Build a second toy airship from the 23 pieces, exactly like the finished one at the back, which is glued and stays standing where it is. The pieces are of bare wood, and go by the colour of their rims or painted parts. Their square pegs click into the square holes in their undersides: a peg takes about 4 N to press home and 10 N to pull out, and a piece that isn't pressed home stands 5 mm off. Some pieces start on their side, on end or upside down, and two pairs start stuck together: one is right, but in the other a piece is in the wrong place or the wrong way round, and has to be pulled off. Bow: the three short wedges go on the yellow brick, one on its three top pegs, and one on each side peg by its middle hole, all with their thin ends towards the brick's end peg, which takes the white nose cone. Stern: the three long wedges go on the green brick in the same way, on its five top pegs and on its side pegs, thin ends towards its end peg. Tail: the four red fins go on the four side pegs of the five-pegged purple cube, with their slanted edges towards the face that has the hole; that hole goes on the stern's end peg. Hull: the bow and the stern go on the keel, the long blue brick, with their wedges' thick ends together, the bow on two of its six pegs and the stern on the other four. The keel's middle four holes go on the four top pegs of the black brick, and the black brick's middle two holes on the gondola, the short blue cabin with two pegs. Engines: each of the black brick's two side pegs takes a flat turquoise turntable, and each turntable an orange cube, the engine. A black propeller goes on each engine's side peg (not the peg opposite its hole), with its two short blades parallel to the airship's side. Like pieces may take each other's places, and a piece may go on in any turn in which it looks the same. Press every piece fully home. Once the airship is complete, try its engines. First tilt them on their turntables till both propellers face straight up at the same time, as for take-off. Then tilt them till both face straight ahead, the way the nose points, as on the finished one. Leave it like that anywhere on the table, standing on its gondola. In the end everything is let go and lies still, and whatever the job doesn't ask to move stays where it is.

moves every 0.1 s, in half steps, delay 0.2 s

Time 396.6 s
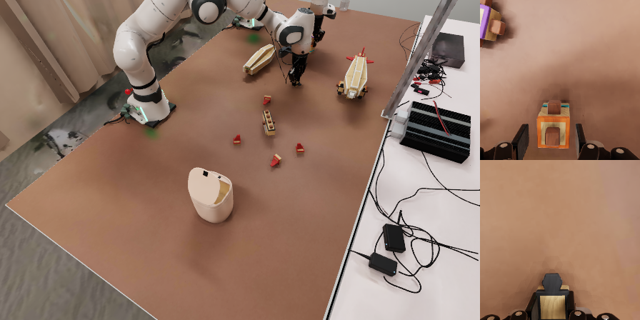C551 R569709545501600500567500574031e466590511 L601701626499600501560501420050e550552691

R502500504 L507514498
R502500504 L507514498
R502500504 L507514498
R502500504 L507514498
R502500504 L504514501
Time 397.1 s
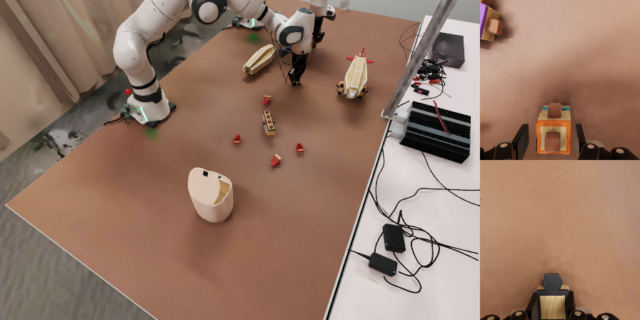C551 R569709545501600500567500574031e466590511 L602703626499600500560501420050e551552690

R502500504 L503510502
R502500504 L502506504
R502500504
R502500504
